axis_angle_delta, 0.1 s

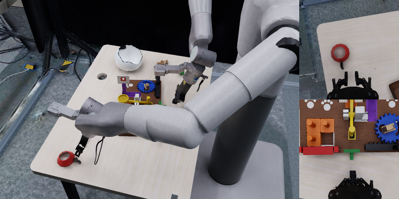R 273 -27 53, 35 8 -93, 21 -98 0, 0. L 553 298 73, 36 -7 -93, -15 -99 2, 20. Camera 167 853 984, 17 -67 -72, -97 -24 0

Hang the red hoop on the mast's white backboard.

right position: 0.3 0.2 0.2; rotation: 0.16 -0.94 0.31 0.4
left position: 0.5 1.2 -0.3; rotation: 0.08 -0.29 0.96 3.2; gripper: 2.0
